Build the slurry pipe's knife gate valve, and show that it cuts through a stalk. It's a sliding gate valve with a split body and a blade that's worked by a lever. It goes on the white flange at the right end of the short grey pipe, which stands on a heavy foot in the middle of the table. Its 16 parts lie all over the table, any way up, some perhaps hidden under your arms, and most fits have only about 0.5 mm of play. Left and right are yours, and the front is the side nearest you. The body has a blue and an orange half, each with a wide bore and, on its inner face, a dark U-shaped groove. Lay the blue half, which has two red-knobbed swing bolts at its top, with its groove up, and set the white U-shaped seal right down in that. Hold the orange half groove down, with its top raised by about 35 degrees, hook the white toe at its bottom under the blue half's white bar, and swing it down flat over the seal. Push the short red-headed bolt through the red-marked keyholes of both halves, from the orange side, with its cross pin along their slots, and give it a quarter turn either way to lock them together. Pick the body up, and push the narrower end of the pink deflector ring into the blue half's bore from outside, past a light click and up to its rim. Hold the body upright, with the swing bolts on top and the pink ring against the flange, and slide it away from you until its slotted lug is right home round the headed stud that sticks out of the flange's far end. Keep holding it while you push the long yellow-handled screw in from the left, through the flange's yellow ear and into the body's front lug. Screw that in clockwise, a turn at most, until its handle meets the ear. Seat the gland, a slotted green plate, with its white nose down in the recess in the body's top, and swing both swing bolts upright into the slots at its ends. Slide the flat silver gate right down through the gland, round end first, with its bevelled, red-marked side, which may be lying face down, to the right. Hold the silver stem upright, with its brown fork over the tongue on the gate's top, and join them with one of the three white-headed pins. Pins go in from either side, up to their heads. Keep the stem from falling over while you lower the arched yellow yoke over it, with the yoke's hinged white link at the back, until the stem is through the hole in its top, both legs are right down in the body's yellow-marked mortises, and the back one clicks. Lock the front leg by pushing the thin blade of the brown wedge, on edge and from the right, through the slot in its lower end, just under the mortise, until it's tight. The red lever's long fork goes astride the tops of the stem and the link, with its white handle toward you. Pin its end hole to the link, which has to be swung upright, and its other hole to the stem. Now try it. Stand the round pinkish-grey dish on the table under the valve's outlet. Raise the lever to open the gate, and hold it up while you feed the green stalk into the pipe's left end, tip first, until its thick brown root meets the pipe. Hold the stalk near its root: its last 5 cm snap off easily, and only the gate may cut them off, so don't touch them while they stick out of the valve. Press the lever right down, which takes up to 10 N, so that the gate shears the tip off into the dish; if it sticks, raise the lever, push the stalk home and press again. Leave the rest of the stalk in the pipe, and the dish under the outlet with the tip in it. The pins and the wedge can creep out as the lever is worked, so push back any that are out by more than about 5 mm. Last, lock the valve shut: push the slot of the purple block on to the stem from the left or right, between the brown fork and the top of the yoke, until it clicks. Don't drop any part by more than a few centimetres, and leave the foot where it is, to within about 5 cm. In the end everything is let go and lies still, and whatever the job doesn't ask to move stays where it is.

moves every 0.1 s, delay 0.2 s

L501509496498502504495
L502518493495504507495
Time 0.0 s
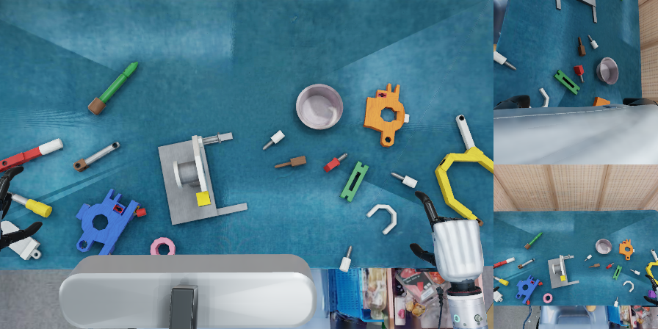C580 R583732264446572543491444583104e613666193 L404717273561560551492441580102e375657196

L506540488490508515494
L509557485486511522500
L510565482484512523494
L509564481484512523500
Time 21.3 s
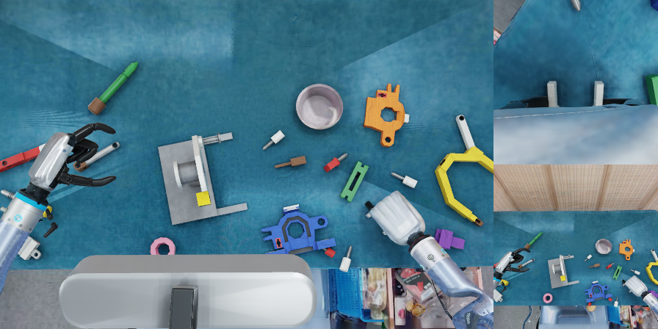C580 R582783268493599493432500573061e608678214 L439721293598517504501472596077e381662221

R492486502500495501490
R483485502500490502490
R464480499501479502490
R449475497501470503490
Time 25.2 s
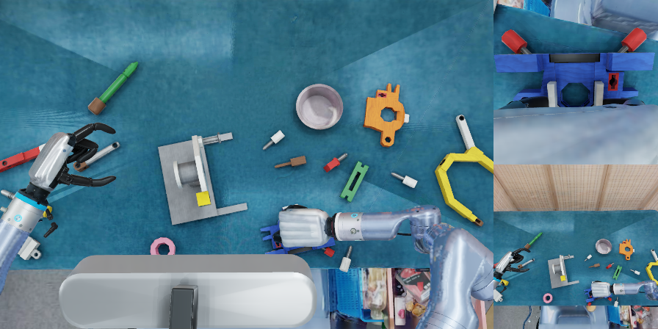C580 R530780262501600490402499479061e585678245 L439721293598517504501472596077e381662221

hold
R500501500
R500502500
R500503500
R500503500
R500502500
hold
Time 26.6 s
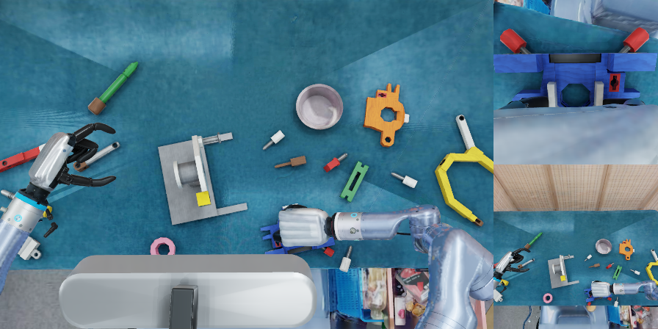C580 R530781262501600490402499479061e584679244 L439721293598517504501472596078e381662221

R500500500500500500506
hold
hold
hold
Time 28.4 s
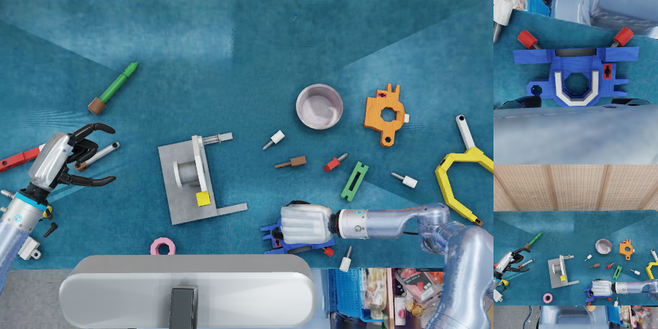C580 R531771265501600492402500483082e588669244 L439721293598517504501472596078e381662221

R531484538507534496500
R531486535506534498500
R534489534506533500500
R536492535506533501500
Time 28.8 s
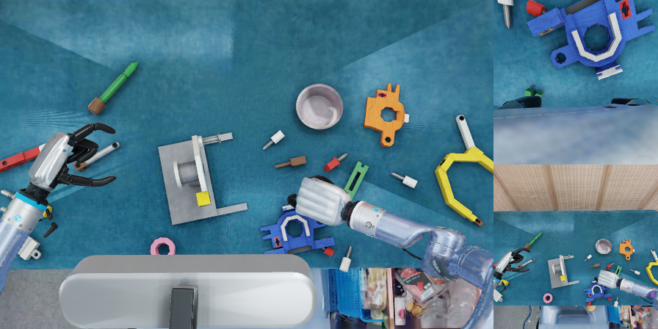C580 R542766279505600502403505523082e597664235 L439721293598517504501472596078e381662221

R541498537506533502500
R541502539506533504500
R545509543506533502500
R545512545506533500500
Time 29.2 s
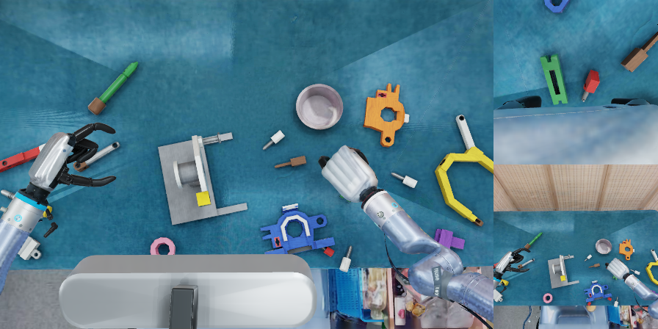C580 R558764295509599509424501565082e605671223 L439721293598517504501472596078e381662221

R538516539504532497500
R530517534502532495500
R520517525500532495500
R515516519499533494500
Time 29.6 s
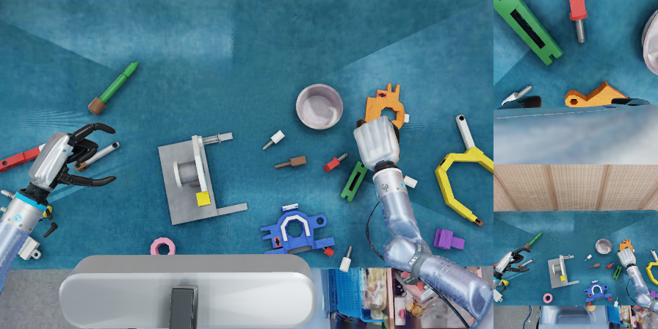C580 R576769311517598510461497592082e598683228 L439721293598517504501472596078e381662221

R509513512499528494500
R506510508500524494500
R506507505500516496500
R503504503500510498500
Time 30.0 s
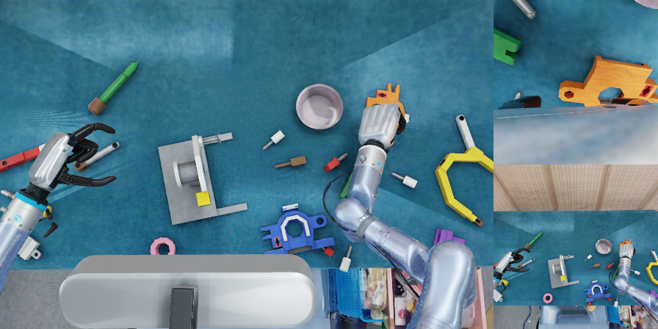C580 R582775318528596499502500600082e581694240 L439721293598517504501472596078e381662221

R503502501500505499500
hold
hold
hold
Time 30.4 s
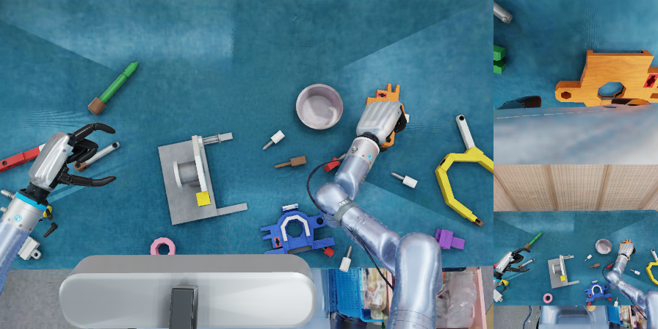C580 R583777319530595496514500599082e571697243 L439721293598517504501472596078e381662221

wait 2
R502505499
R504511499
R503509499
R503508498
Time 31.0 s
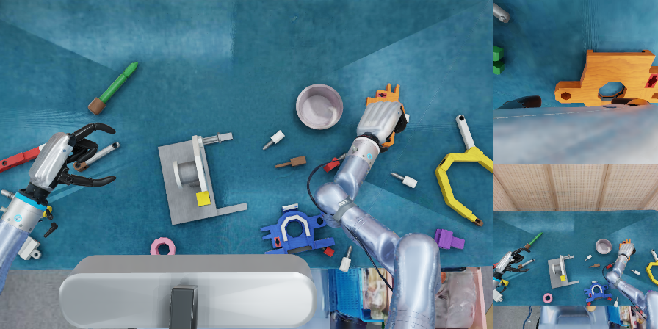C580 R584778319530595496515500599082e571698243 L439721293598517504501472596078e381662221

R503508499
R503509498
R502505499
R502505499
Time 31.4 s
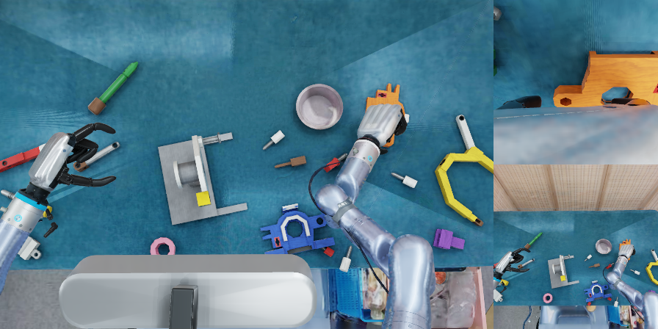C580 R585781319530595495515500599082e569700242 L439721293598517504501472596078e381662221

R502507499
R502508499
R503507499
R502504500500500499460
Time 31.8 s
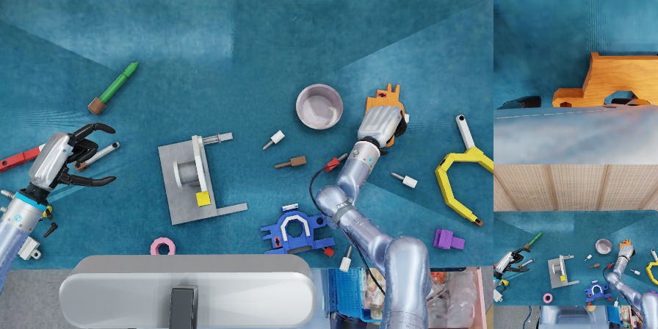C580 R585784318530595495515500599082e568702241 L439721293598517504501472596078e381662221

R501502500500500499460
R499500500500500500460
R499500500500500500460
R499501500500500500460
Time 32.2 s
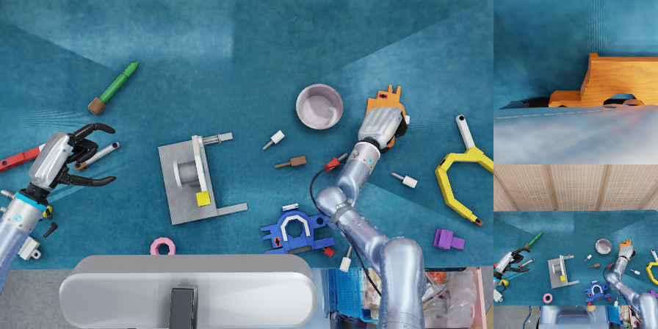C580 R586785318531595495515500599058e567703241 L439721293598517504501472596078e381662221

R500501500500500500460
hold
hold
hold
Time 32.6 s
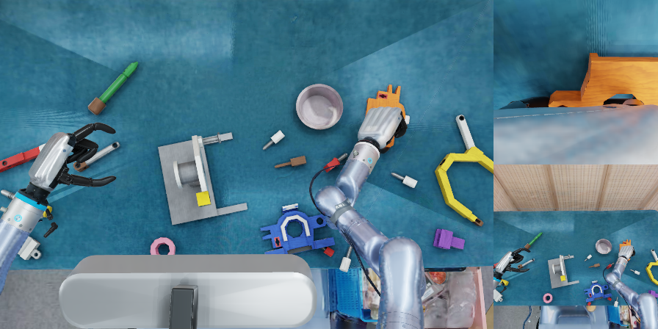C580 R586785318531595495516500599058e567703241 L439721293598517504501472596078e381662221

hold
R500495500
R500489500
R500485500
R502483501
R500485501498497501490
R498486501496494502490
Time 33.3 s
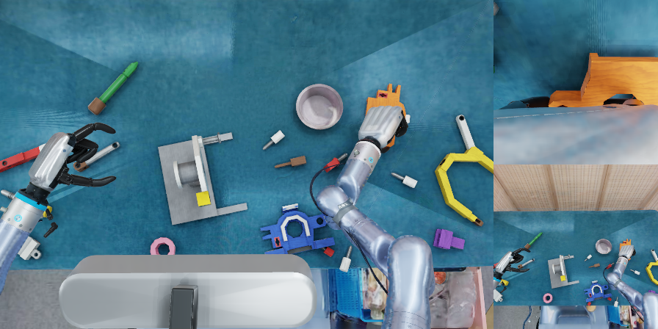C580 R585782318530595495515500599058e570700242 L439721293598517504501472596078e381662221

R492477501491486505490
R486468501487479507490
R485461501487475507490
R483463499487473507490
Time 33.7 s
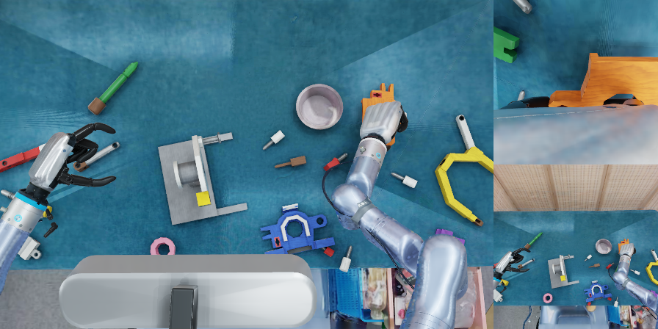C580 R583775318527596489500512599058e580689242 L439721293598517504501472596078e381662221

R482467492488472507490
R481469488491472507490
R480476478493471507490
R481481471495470507490
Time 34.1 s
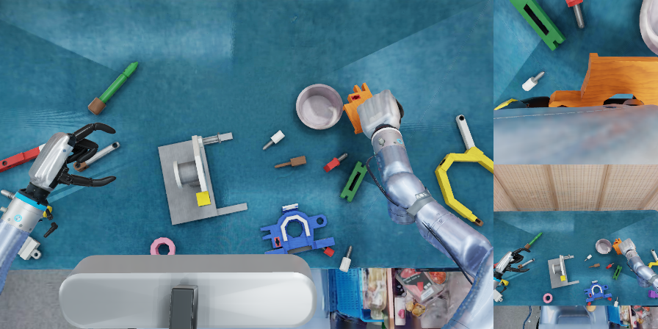C580 R576761316523595481461527588058e593666239 L439721293598517504501472596078e381662221

R481490461495470507490
R478494457496470509490
R476500454495471511490
R477503455494472511490
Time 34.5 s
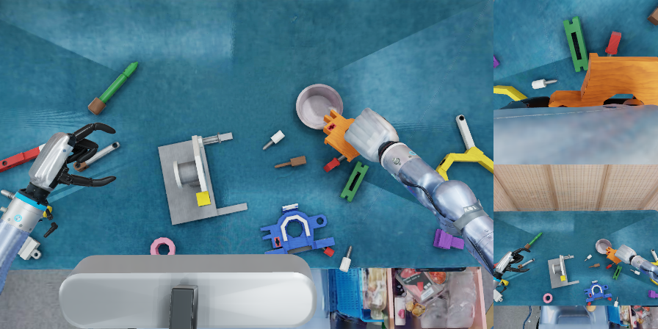C580 R568756302521596483426527561058e600656231 L439721293598517504501472596078e381662221

R476508456493473511490
R473512457493473512490
R471521459493473512490
R469527460493473512490
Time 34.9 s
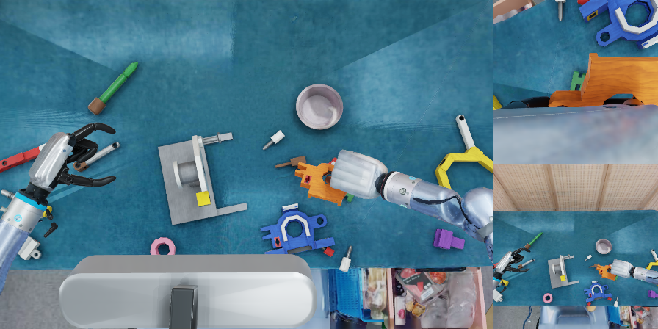C580 R558758283513597481404518523058e603661226 L439721293598517504501472596078e381662221

R471530467495477509490
R475529475496482508490
R483521486498489505490
R489514491499493503490
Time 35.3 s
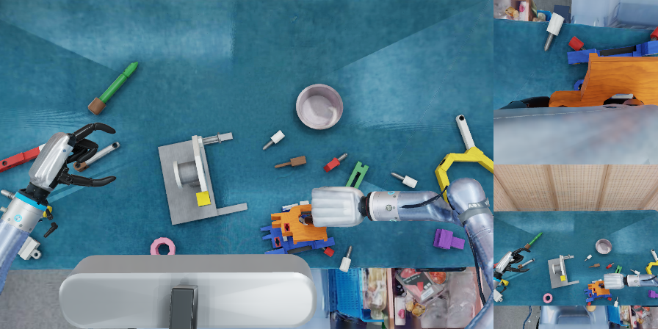C580 R546769268507597476401504487058e599676232 L439721293598517504501472596078e381662221

R496506498500497501490
R499503500
R500500502
hold
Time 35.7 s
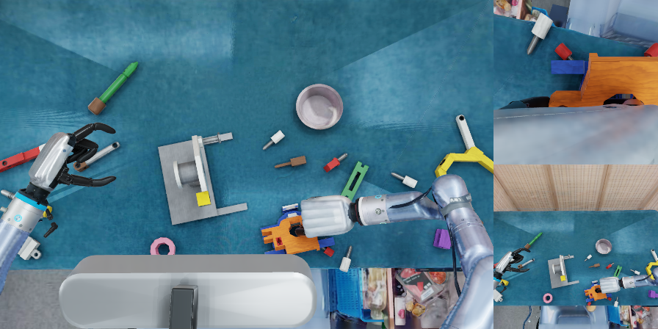C580 R542773264505597475402499478058e594684234 L439721293598517504501472596078e381662221

hold
R500500502
hold
hold
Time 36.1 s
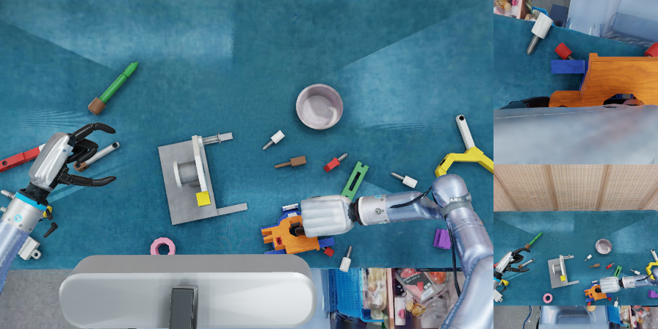C580 R542773264505597475402499478058e593684235 L439721293598517504501472596078e381662221

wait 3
R500501502
R499502503
R499502504
R498502504
R499502502
hold
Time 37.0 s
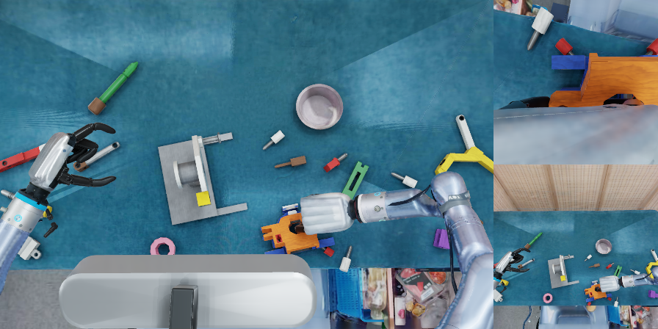C580 R542774266505597475402500478058e592685235 L439721293598517504501472596078e381662221

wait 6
R499501499
hold
hold
hold
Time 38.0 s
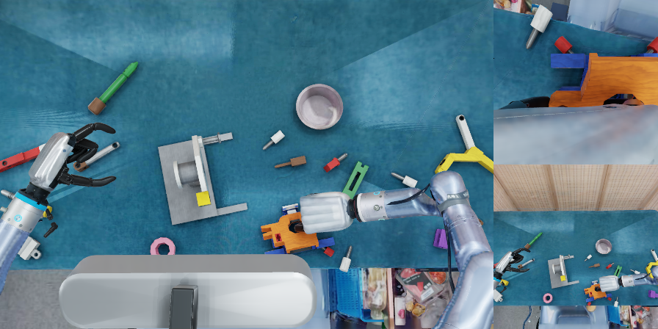C580 R542774266505597475402500479058e592685236 L439721293598517504501472596078e381662221

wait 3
R500501503
R499502505
R499503505503499501490
R500503503505499501490
R501503499507500502490
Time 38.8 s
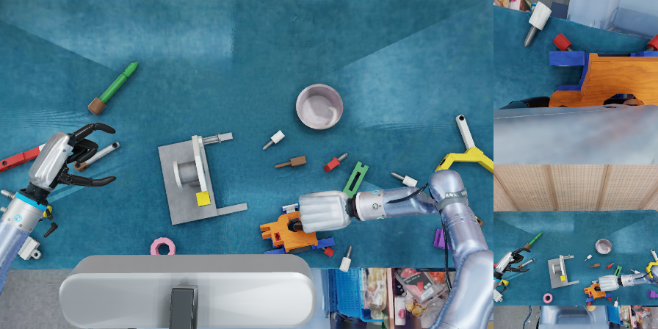C580 R541775267505597476402499478058e591686236 L439721293598517504501472596078e381662221

R501502498508501502490
R502502498508501502490
R502503498509500501490
R502503498509500501490
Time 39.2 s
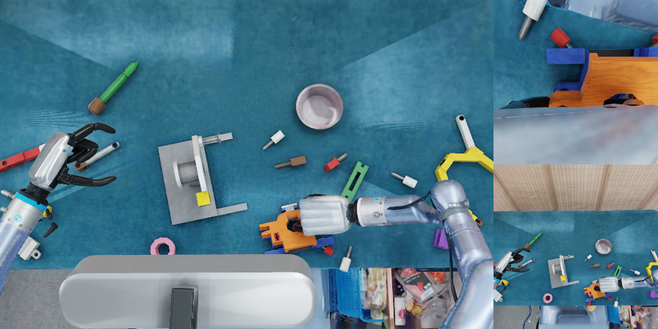C580 R541776267502599486403499478058e594687232 L439721293598517504501472596078e381662221

R502503498508501501490
R502504497508501502490
R500500500500500500490
R500500500500500500490
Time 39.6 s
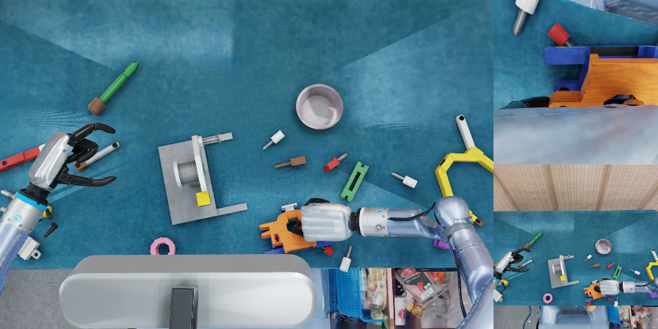C580 R541777267499600500403499478058e598688227 L439721293598517504501472596078e381662221

hold
R502501498
R501503498502500499490
R502505497505500499490
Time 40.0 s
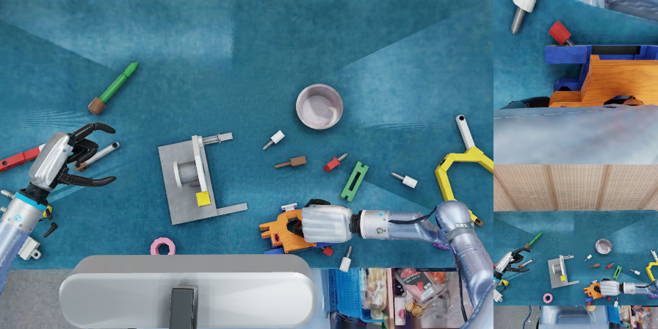C580 R541777267498600501403498478058e599689225 L439721293598517504501472596078e381662221

R503506496507500500490
R504507496508500500490
R500500500500500500490
R500500500500500500490
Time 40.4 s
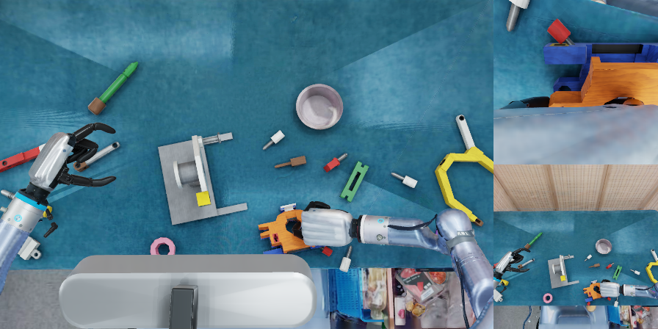C580 R541777266496599510403498478058e600690222 L439721293598517504501472596078e381662221

hold
R501501498
hold
R501502499502500500490
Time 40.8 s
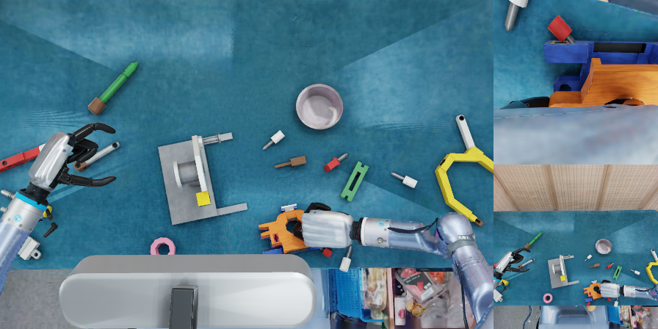C580 R541777266496599512403499478058e600690220 L439721293598517504501472596078e381662221

R502505498503500500490
R502506498504500500490
R503506498505500500490
R503506498506501500490
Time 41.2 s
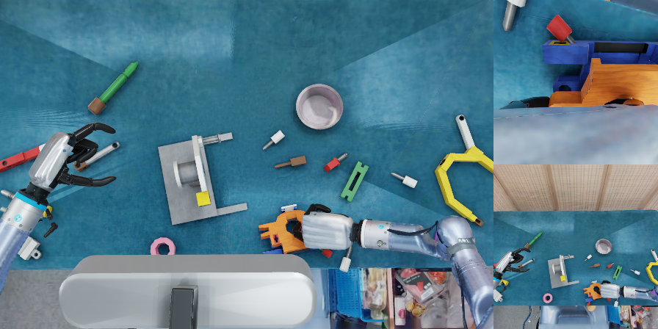C580 R541778266495599515403499477058e600692219 L439721293598517504501472596078e381662221

R503506498507501501490
R503506498508501501490
R503507498508500501490
R503505499504500500490
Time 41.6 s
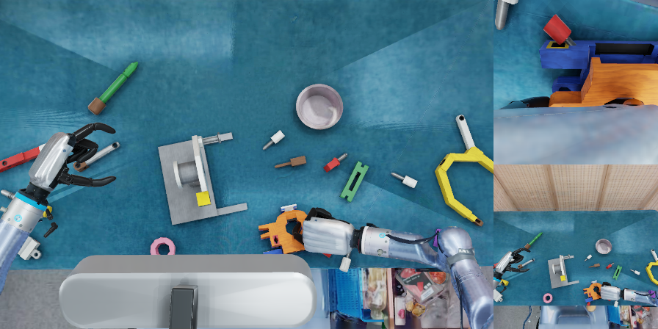C580 R541779266493596526403499477058e601694215 L439721293598517504501472596078e381662221

R503504499
R503503499
R503503499
R503503499
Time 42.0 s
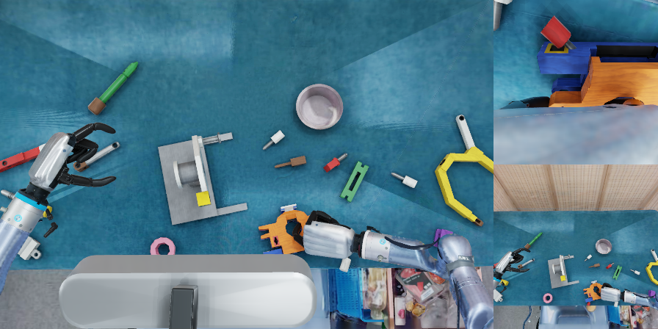C580 R541780266492595531403499477058e600697212 L439721293598517504501472596078e381662221

R503502499
R503502500
R502502500
R502501500
R501501500500500500532
R501501500500500500532
R500501500500500500526
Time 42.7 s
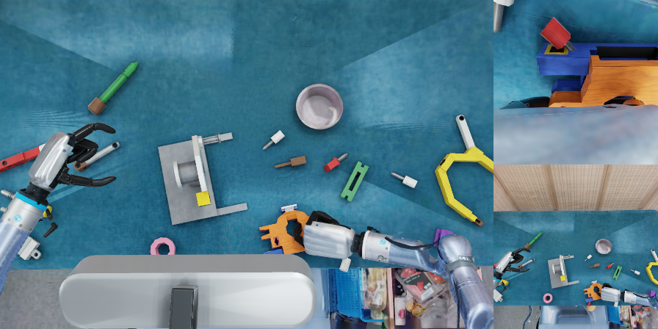C580 R541780265492595531403499477058e600697212 L439721293598517504501472596078e381662221

R496496501500500501506
R496496500
R498498500
hold
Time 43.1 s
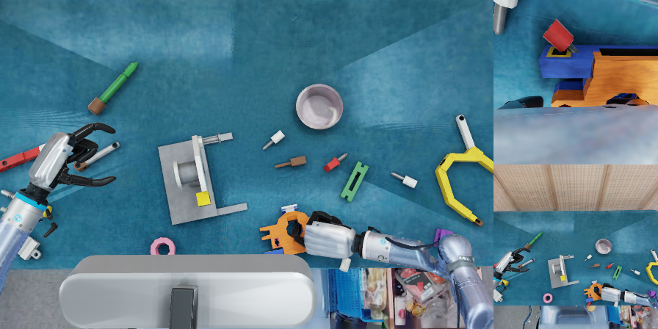C580 R542781265493595530403500478077e600697212 L439721293598517504501472596078e381662221

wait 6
R501492497
R502483495
R502479494
R502479495
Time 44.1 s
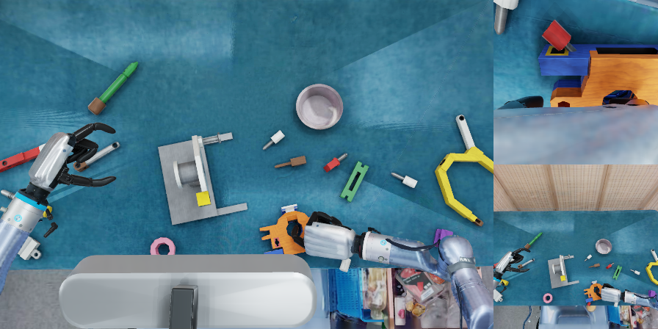C580 R542779264493595530403500478077e601695211 L439721293598517504501472596079e381662221

R500485501499501497495
R499490507497502493495
R496488521493506485490
R494483531490509478492
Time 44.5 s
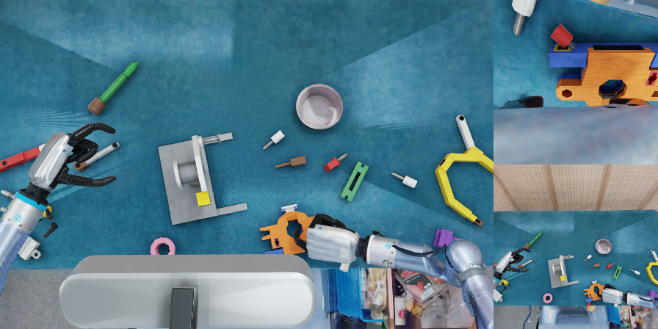C580 R542772264496596528402502479077e605687210 L439721293598517504501472596079e381662221

R496480542496513477490
R501483545502515477493
R506490543508518481490
R507493542514518485494
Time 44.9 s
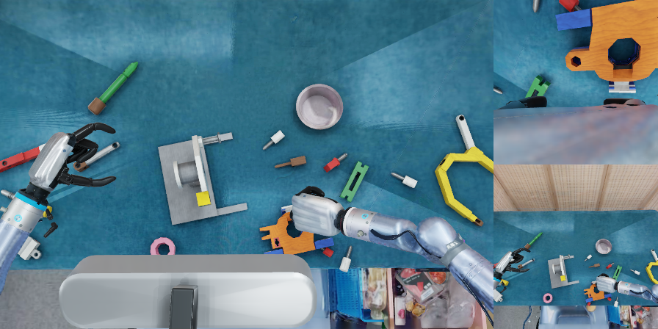C580 R541766276527595514404528495064e604670224 L439721293598517504501472596079e381662221

R507504527516519490490
R504509518518518494493
R501516506519520500495
R502517504522523503500
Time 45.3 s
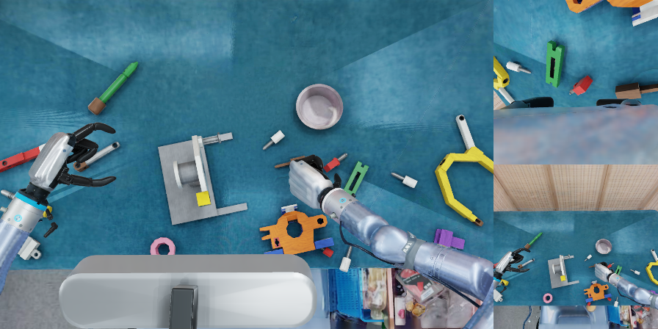C580 R544765291549584522414543528047e596667235 L439721293598517504501472596079e381662221

R503518501524524506500
R505517504525523507500
R507516503521519506500
R505513503518515505500
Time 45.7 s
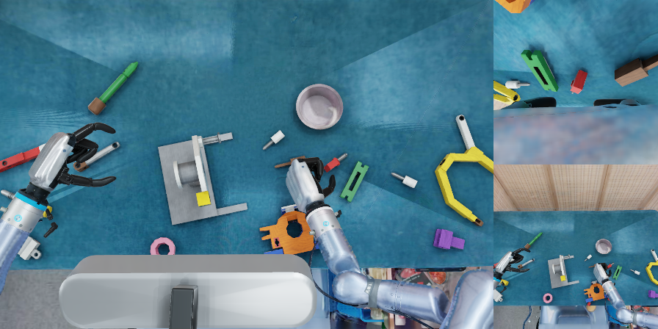C580 R545771294553578533426523564043e592696226 L439721293598517504501472596079e381662221

R505508502513510502500
R503506501508506500500
R502502501504503500500
hold
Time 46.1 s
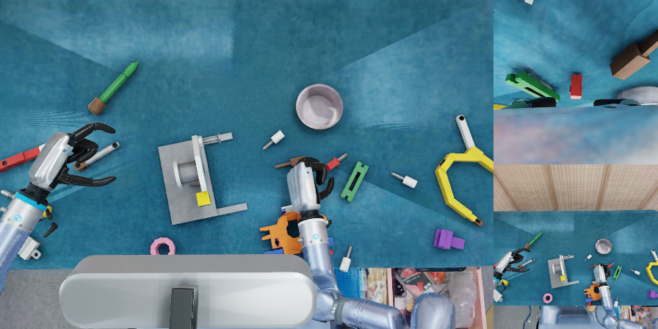C580 R546775295554574540439502579043e581714216 L439721293598517504501472596079e381662221

hold
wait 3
R503505503
R506509505
R507510506500501500500
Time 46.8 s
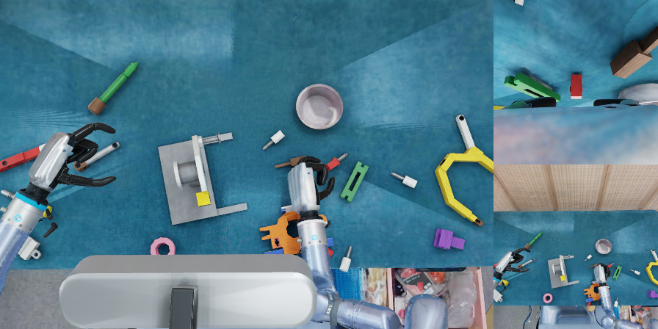C580 R547776295555573541441500580043e579715215 L439721293598517504501472596079e381662221

R505508506
R504506505
R503503503
R502503503e499497508
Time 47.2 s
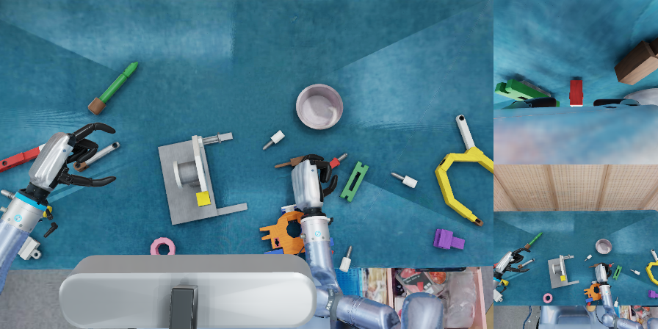C580 R549779297555573540441500581043e578716216 L439721293598517504501472596079e381662221

R502504503e498497509
R504504504
R506505504
R503503503
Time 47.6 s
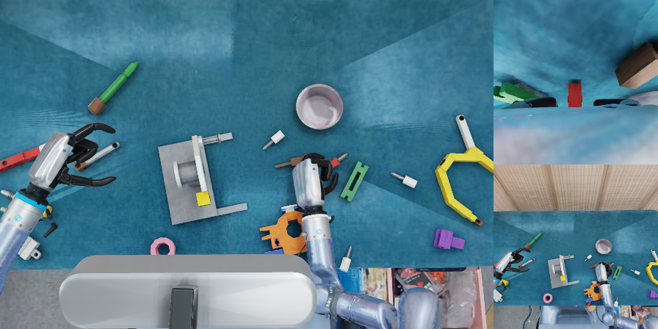C580 R550781298555574540441499581043e577715218 L439721293598517504501472596079e381662221

R499501501499500500461
R498500500500500500461
R499500501500500500492
R500500501500500500492
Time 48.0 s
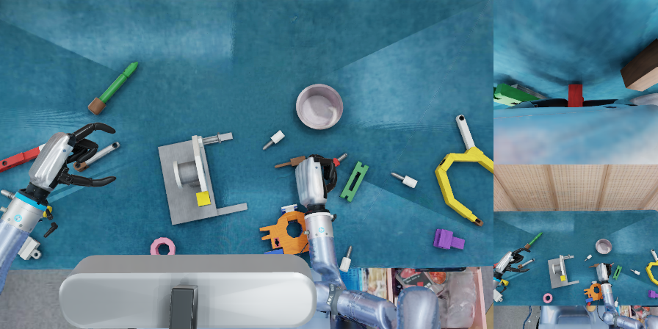C580 R551782299555573540442500581014e576715219 L439721293598517504501472596079e381662221

R500500501500500500492
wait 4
R500494500
R500489500
R500486500
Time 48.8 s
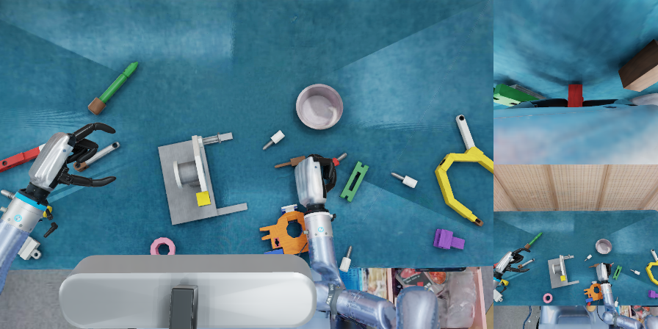C580 R551782299555573540442500581014e577715219 L439721293598517504501472596079e381662221

R501486499
R498489497499496503492
R496493495498492506492
R492492488495484511492
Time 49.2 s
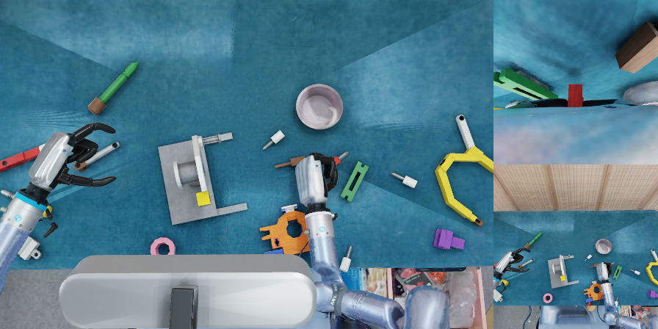C580 R551777299554574540441500581014e581712219 L439721293598517504501472596079e381662221

R488489482493477516492
R488483476490475515492e539445513
R489480471488475513492e530441516
R485474466485476513492
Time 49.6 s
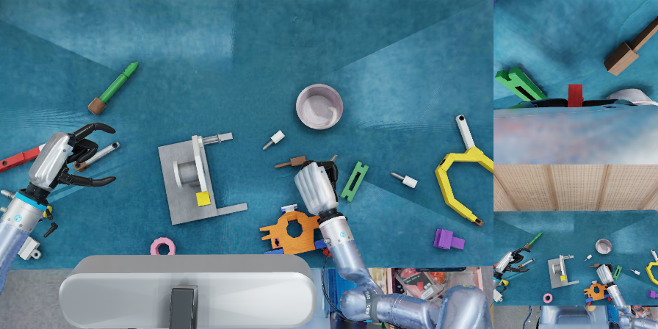C580 R547773294528586544424491565014e593699221 L439721293598517504501472596079e381662221

R486473462482477510492
R482475461480477507492
R480479463479477503492
R479488469479478500492
